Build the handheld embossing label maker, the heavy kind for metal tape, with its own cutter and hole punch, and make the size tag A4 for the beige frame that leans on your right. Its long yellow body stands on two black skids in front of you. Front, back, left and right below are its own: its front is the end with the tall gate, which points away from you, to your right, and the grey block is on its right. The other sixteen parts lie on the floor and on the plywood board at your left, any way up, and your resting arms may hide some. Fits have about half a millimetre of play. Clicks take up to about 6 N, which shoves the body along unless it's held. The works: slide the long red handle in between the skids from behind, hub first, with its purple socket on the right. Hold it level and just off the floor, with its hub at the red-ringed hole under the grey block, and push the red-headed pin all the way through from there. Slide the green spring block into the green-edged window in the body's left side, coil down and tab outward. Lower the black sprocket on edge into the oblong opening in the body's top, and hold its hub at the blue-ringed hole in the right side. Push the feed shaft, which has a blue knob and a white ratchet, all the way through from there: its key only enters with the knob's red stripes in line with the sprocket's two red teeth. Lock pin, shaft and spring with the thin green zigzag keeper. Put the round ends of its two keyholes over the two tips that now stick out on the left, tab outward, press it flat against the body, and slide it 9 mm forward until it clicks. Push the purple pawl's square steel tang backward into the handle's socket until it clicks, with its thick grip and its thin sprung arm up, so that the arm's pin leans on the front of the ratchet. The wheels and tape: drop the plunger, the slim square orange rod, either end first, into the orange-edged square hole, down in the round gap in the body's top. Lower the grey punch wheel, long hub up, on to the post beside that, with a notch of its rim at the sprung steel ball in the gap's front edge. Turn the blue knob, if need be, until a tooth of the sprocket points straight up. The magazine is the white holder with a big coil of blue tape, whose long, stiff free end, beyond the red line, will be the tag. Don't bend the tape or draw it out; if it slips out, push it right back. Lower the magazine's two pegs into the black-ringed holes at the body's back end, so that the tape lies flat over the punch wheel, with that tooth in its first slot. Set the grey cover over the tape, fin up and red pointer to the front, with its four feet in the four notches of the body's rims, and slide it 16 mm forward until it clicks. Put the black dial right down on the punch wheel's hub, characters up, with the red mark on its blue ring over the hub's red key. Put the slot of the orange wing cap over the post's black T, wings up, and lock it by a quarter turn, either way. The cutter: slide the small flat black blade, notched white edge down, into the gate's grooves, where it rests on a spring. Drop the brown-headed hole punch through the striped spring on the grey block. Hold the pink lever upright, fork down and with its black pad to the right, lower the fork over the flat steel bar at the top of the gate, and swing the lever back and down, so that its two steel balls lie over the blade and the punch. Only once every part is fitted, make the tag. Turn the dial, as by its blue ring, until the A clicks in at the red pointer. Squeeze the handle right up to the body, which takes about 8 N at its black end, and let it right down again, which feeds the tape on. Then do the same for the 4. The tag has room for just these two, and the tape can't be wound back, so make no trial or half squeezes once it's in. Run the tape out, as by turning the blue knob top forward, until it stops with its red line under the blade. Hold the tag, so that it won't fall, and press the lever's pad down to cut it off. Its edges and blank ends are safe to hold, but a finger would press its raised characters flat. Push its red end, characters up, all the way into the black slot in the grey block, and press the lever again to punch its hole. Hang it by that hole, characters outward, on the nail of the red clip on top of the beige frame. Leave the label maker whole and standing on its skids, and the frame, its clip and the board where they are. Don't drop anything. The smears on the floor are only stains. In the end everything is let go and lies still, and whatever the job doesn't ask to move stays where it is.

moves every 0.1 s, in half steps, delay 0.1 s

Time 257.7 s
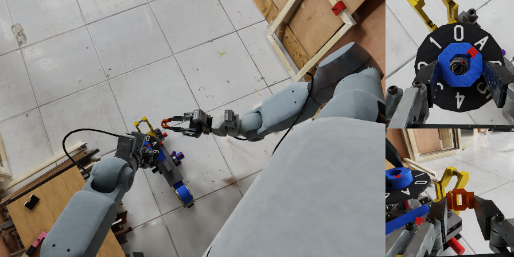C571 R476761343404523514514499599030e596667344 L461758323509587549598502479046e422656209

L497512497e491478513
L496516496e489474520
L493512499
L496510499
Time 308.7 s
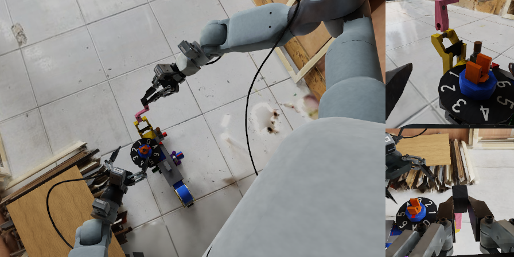C571 R460735352424549457450497586016e580639365 L453758322529521594596499471101e438677191

hold
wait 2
R501502501
R501506501503500500490
R501508501
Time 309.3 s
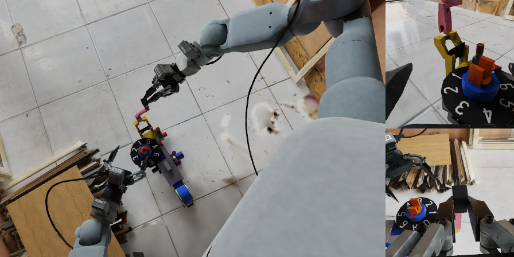C571 R461735352424550457449497586016e580639365 L452757322529520594596499471101e439677191

R500508500
R499508499
R500508500
R500506500
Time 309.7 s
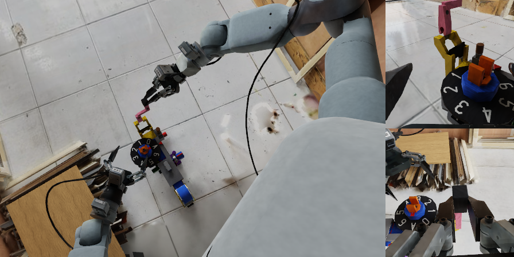C571 R460736352424550458449496586016e580639365 L452757321529520594596499471101e439677191

R500506500
R500504500
R500504500
R500504500
R500504500
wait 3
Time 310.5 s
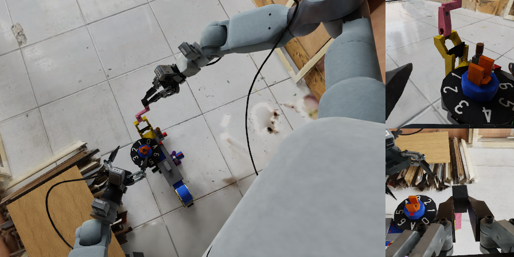C571 R460737352424550458450496586016e580640365 L452757321529520594596499471101e439677191

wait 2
R500506500
R500512500
R501514499
R501514501
R501514501
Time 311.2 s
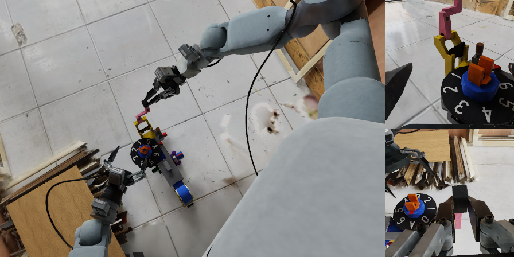C571 R460739352424550458450496586016e579641365 L452757321529520594596499471101e439677191

R501512501
R501510501
R501506501
R503504500
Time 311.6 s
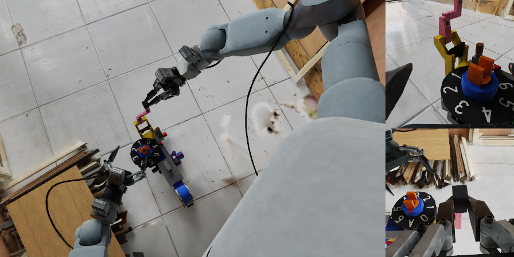C571 R461740352424549458449496586016e578642365 L452757321529520594596499471101e439677191

R503504500
R503504500
R503504500
R503504500
R501504501
R503504500
R508502491511500505490
R512502481526500513490
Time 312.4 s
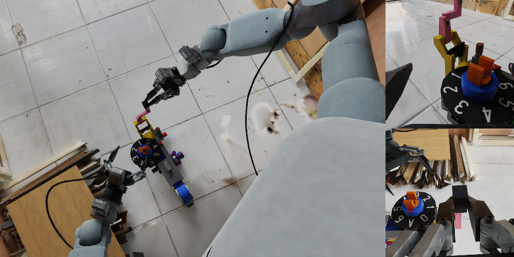C571 R461740352423549459449492586016e580641365 L452757321529520594596499471101e439677191

R516504474530500517490
R520506472530500517490
R520508472530502517490
R520510472530502520490
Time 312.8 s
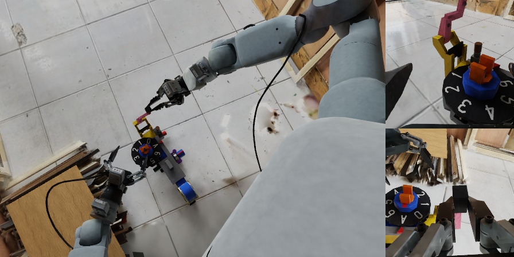C571 R463741347417546470452465580016e585640364 L452757321529520594596499471101e439677191

R519512474530502520490
R519514474530502517490
R512512484517502511514e517516488
R505508491506500503505e511512491
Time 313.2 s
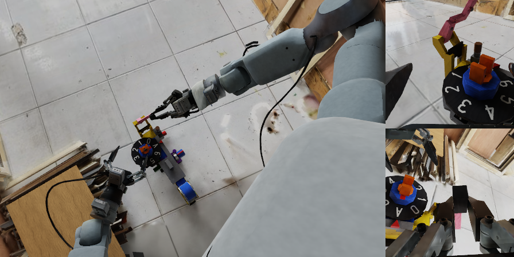C571 R466744342411540480458444572017e589641362 L452757321529520594596499471101e439677191

R509514487500500500513
R512518478500500500508
R517534467500500500512
R522544465500500500508
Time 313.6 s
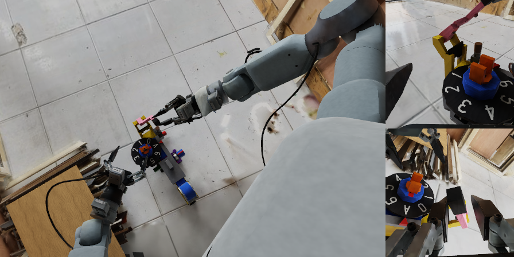C571 R468748339411540480459443571031e590644361 L452757321529520594596499471101e439677191

R520550470499500499513
R518546481500500497510
R511538488501500499507
R505522494
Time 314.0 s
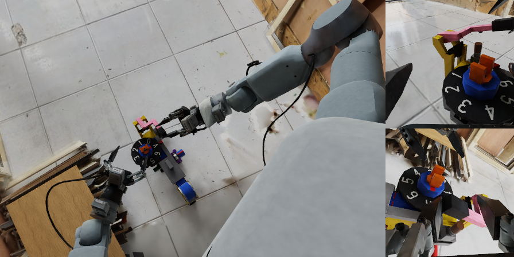C571 R471756334411540480458444571043e588649359 L452757321529520594596499471101e439677191

R504520496500500500505
R503518500500500500505e501518490
R504520498e502518489
R501516501
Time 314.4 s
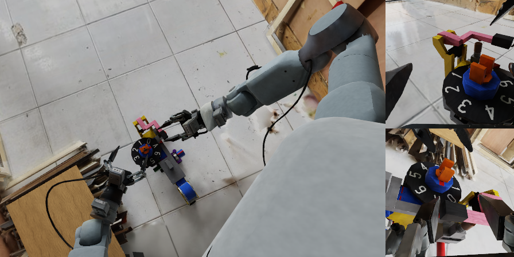C571 R472760333411541479458444571048e587652358 L452757321529520594596499471101e439677191

R500514500
R500514500
R500514500
R500510500
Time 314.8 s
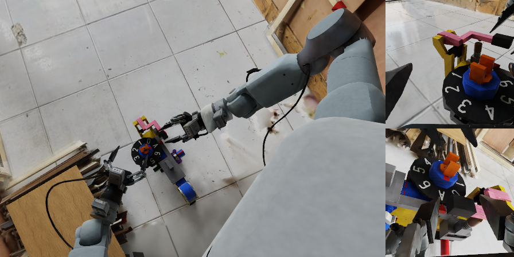C571 R473763332411541479458444571048e587654357 L452757321529520594596499471101e439677191

R500504503
hold
hold
hold
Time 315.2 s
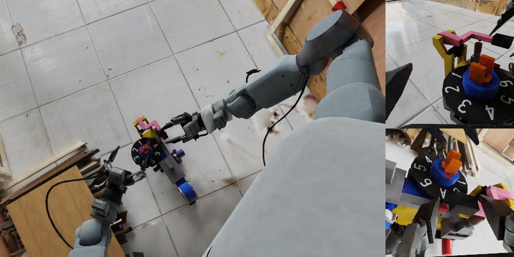C571 R473764332411541479458444571048e588653357 L452757321529520594596499471101e438676191

hold
R517492505 L517506488499516524500
R534484510 L532512475497532550500
R541470506502500486492 L532506472499538557500
R537460496506498473492 L535502475502538557500
R511438477510494460470 L539506473506538555500e481476488
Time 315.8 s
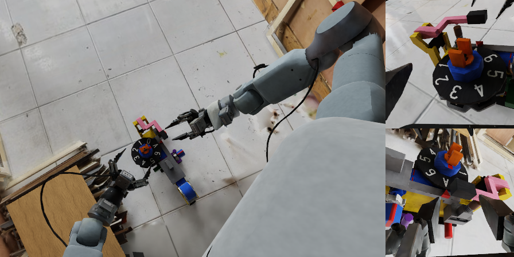C571 R481760335416551481452447570042e592646359 L458762315540536584579534449101e433671189

R495430468512492446474 L540508472509538555500e487482488
R482416458512490443473 L537512475513536553500
R478414460514490447486 L539510473517538552500
R482420452517488447493 L540516472521538550500
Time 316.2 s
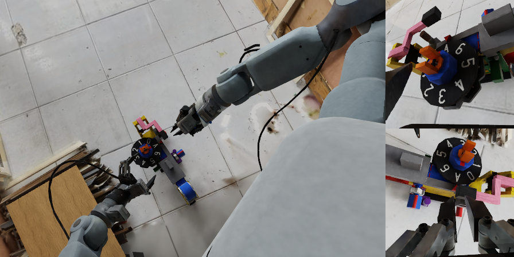C571 R483749331447584485429466562006e590636363 L466766308545546576542564436101e431667187

R481424444517484444500e393522526 L537518469523536549500
R475476427511478459500e370532521 L539522468526536549500
R472532419503476473500 L539522470530538547500
R499592436501480473500e343490509 L539526470534538543500
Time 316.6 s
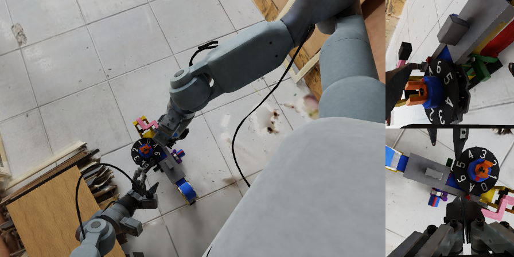C571 R480744315478596485414488549003e568638367 L472771302548549573497584446101e430667187

R498610470505482477500 L539530468535536541500
R502598489502492486500 L543542475529530533500
R504576496501498493500 L548548484525526526500
R504540504 L543546504515514514500
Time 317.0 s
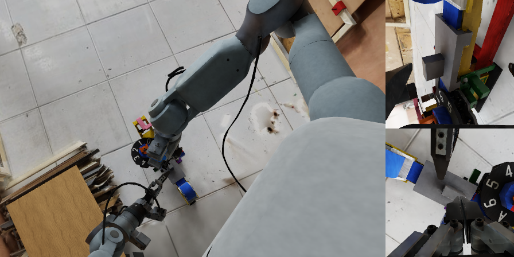C571 R479762311489598486409496542003e549641366 L480777299553544573464589472101e432670190

R501514501 L532546513
L517528511
Re493490502 L504512501
Re493490502 L497504497
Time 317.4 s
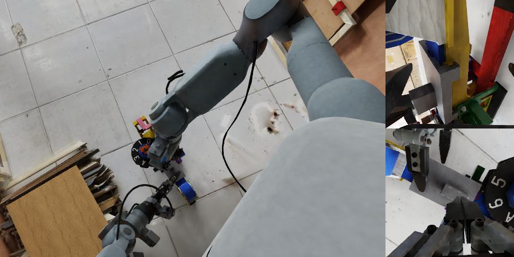C571 R479764311490598486410496543003e548642365 L484783301553543572463589474101e436674194

hold
hold
hold
R501506501 L507510504
R503512500 L514516511
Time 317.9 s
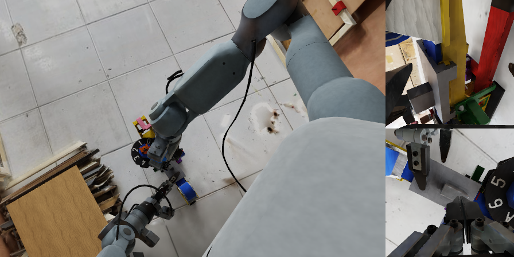C571 R479764311489598486409496542003e547641365 L484784301553544572463589474101e436675194

R503512500 L516512509
R506510500499498499500e486492500 L513510507501498499500
R506510500e483488501 L509510505
R507508504 L511508505
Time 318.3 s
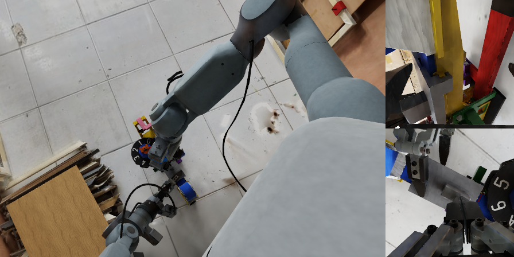C571 R479766310490598485409497542002e546641365 L486786302553543573463589474101e438676196

R511510505501500496500 L512504508
R514514505501500496505 L510504510
R519516506503502494505 L512502511
R523520508503502494505 L512500511
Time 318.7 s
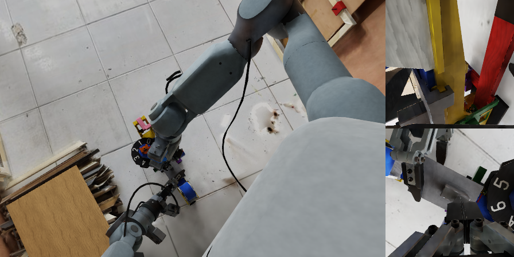C571 R479766310490598485409497542002e544640365 L489787304553543573463589474101e439678197

R521520506501500496505e489492500 L507500507
R521518506501500496505e490492499 L504500504
R522518509504500496505
R521518506504500496505 L502498504
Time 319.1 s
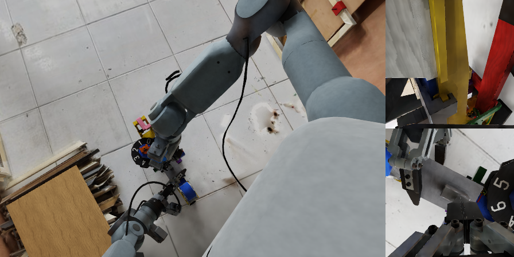C571 R479766310490598485409497542002e543638365 L489787304553543573463589474101e439678198

R521518506501500496505
R521518506501500496505
R521518506501500496505
R521518506503500497505
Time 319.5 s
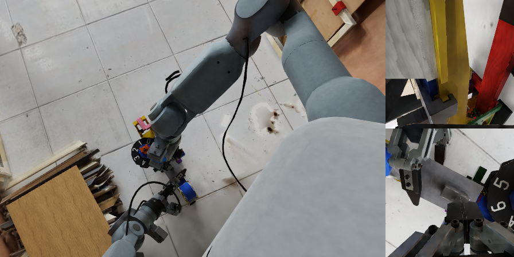C571 R479766310490598485409497542001e543638365 L489787304553543573463589474101e439678198

R521518506503500497505 L502492504501500499500
R521518506501500496505 L504484504501500496500
R521518506503502494505 L504480504503500494500
R521518506503502494505 L504476507505502494500
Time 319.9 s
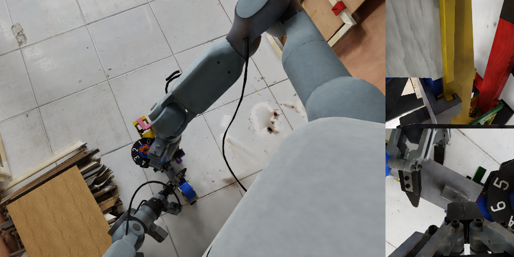C571 R479766310490598485409497542001e543638365 L489786304553543573464590474101e439678197

R521518506501500496505 L507472510505502494500
R521518506501500496505 L509470511505502494500
R521518506501500496505 L506468511507500493500
R521518506501500496505 L506466511507500493500
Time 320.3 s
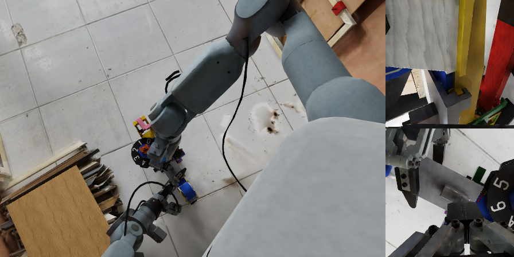C571 R479766310490598485409497542001e543638365 L490783304555540574467591476102e438677197

R521518506503500497505 L503464511507500493500
R521518506504500496505 L505462513508502491500
R521518506503500494505 L505462513508502491500
R521518506501502496505 L503464514507500493500
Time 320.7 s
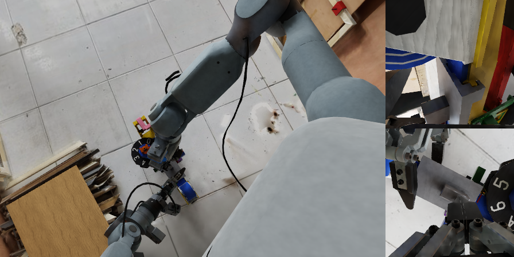C571 R479766310490598485409497542000e543638365 L490780304556537574470593477102e438677196

R521518506501502496506 L505462515508500494500
R521518506501500496506 L505460518510500493500
R521518506501500496506 L506462520508500494500
R521518506501500496506 L508464521508502494500
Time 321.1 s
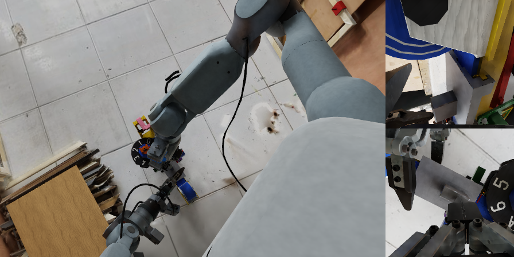C571 R479766310490598485409497542000e543638365 L489778304556534575472594479102e437676195

R523518508501500496506 L509464525508502494500
R523518508501502496506 L509462525508500494500
R521518506504502496506 L511462527510500495500
R521518506504500496506 L511458529510500495500
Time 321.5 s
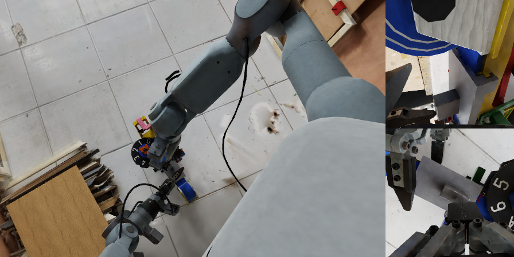C571 R479766310490598485409497542000e543638365 L489777304557533575473594479102e437676195

R521518506501500496506 L512456531510500495500
R521518506501500496506 L512454534511500494500
R521518506501500496506 L512452534511500494500
R521518506501500496506 L512450536511500494500
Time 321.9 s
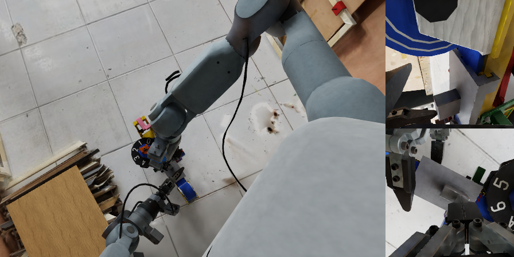C571 R479766310490598485409497542000e543638365 L489777304557534575472594479102e437676195

R521518506501502496506 L514446538512500493500
R523518508503502494506 L514444541512502493500
R521518506503500494506 L515440542514502491500
R521518506501500496506 L500500500500500500500
R521518506501500496506
R521518506501500496506 L503492506
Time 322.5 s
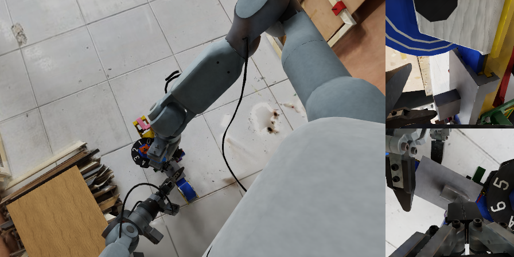C571 R479766310490598485409497542000e543638365 L489777304557534575472594479102e437676195

R521518506503502497506 L502488507
R521518506503502497506 L506498508501500501500
R520516505501500496506 L512508508500500503500
R519516506501500496506 L512514508499500504500
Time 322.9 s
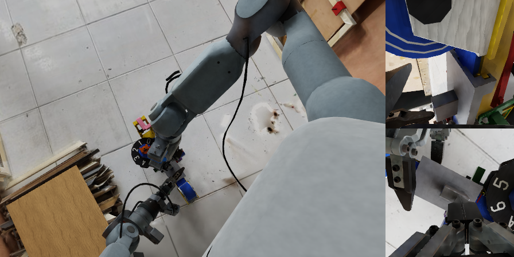C571 R479766310490598485409497542000e543638366 L489779304556536575470593478102e437676195

R519514506501500496506 L510518507497502506500
R517514508503500497506e483486501 L509518505497502506500
R516512507503502497506e480482501 L507520504497500506500
R516512507503500497506 L503520503496500504500
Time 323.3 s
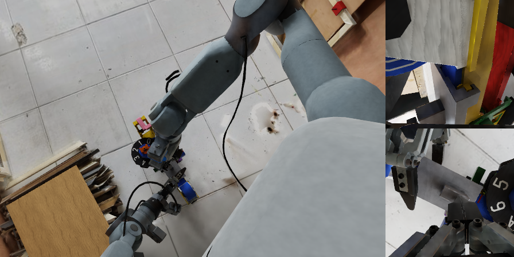C571 R479766310490598485409497542000e541637366 L490783305554540574466591475102e438677197

R514512508503500497506 L501520499496502504500
R513510507503500497506 L494516495
R513510507503500497506 L488514489499500501500
R511508505503500497506e482484499 L481504485
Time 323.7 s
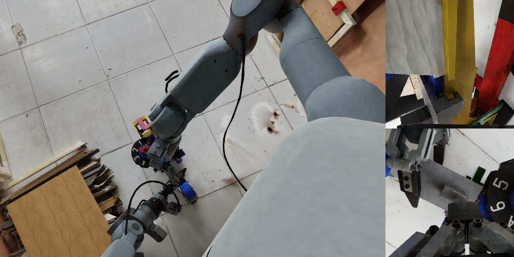C571 R479766310490598485409497542000e540635366 L489786304554543573464590474102e439677198

R511508505501500499506e479480499 L478498479
R512508508501498499506 L484498485
R510508507501500499506 L486494492
R510506507503500497506 L486492489
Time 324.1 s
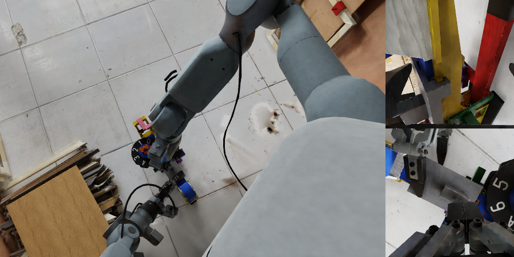C571 R479766310490598485409497542001e537632366 L486786302553543573465590473102e438676196

R510506507503500497505e483486498 L484492488
R509506505501500499505e480482498 L488492489
R510506507501500499505 L493492493
R507504504501500499505 L496496496
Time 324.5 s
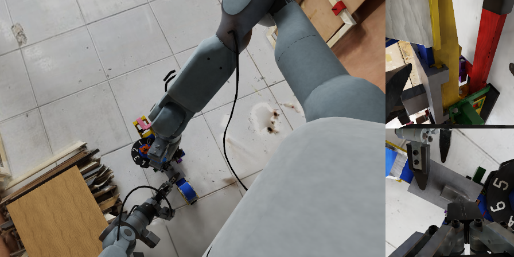C571 R479766310490598485409497542001e535630365 L483784300553543573464589473102e436675195

R504500504501500499505
R503498503501500499505e483482498
R501496501501500501505e480478498
R500498500501498501505
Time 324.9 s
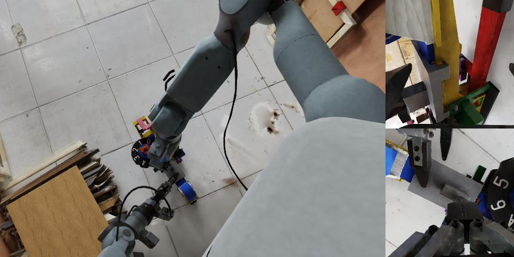C571 R479766311490598486409497542001e533629365 L483784300553543573464590473102e436675194

R504500498500498500505
R503500497499500499505
R501500499499500499505
R501498499500500500505
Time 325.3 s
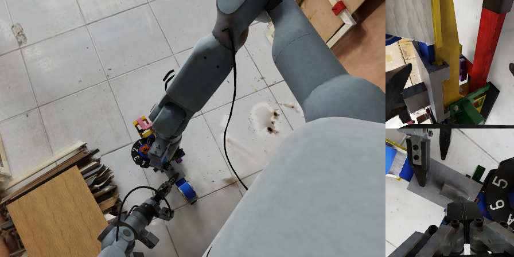C571 R479766311490598486409497542002e532627365 L483784300554543573464590473102e436674194

R500498500500500500505
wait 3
R496468499501492501505
R489436500503482503505
R487450502504484504530
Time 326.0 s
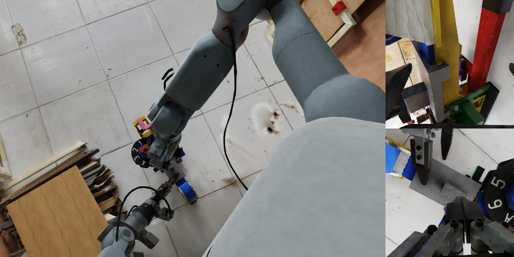C571 R478760311490599486407495536003e531624365 L483784300554543573464590473102e436674194

R494482500503490503529
R503498497500492500540e477478492
R497496497500492500534e473474491
R479488508510468504525
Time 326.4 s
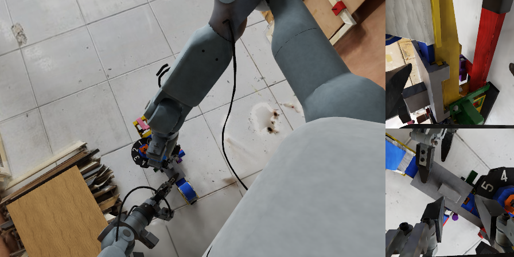C571 R477757311489598486405494530051e527617364 L483784300554543573464590473102e436674194

R468482511514444508511
R458484515519436506500
R463496525523438505500
R461510530526438502500
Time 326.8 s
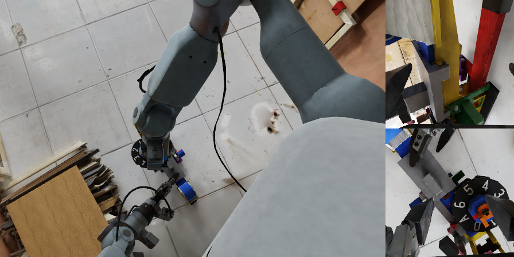C571 R469754314488599494402488486062e515610357 L483784300554543573464590473102e436674194

R461520535530438500500
R457528540533440500500e443514455
R459532541533444500500e455530463
R477524519517472499500
